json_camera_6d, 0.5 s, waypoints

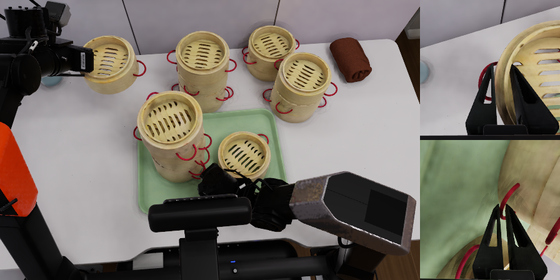R -9 89 833, -51 -23 83, -47 -74 -49, 6. L -289 -200 763, 20 -40 89, 97 22 -11, 15. Camera 832, -2 -41 -91
{"right": {"position": [-0.009, 0.089, 0.833], "rotation": [-0.723, 0.636, -0.269, -0.466, -0.737, -0.489], "gripper": 0.006}, "left": {"position": [-0.289, -0.200, 0.763], "rotation": [0.151, -0.888, -0.435, 0.969, 0.220, -0.113], "gripper": 0.015}}

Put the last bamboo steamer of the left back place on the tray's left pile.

{"right": {"position": [-0.009, 0.089, 0.833], "rotation": [-0.725, 0.635, -0.268, -0.465, -0.738, -0.490], "gripper": 0.000}, "left": {"position": [-0.219, -0.141, 0.625], "rotation": [0.213, -0.840, -0.498, 0.930, 0.331, -0.160], "gripper": 0.000}}
